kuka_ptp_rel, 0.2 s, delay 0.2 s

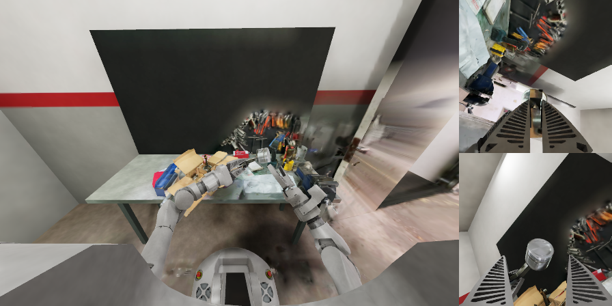R joints -103 5 19 -96 40 1 57, 285 -199 325, 82 40 40, 56 -65 -50, 117. L joints 78 0 -5 -77 -129 60 22, 340 -58 322, 56 -82 15, 28 35 89, 21. Base. Camera -231 24 703, 87 0 -49, -1 -100 -1

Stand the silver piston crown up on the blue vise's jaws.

R: PTP_REL {A1 -0.06, A2 -0.14, A3 -0.03, A4 0.52, A5 0.68, A6 0.19, A7 0.88}
L: PTP_REL {A1 -0.09, A2 -0.43, A3 0.32, A4 1.85, A5 -0.13, A6 0.67, A7 -1.11}
L: GRIP(0.0)
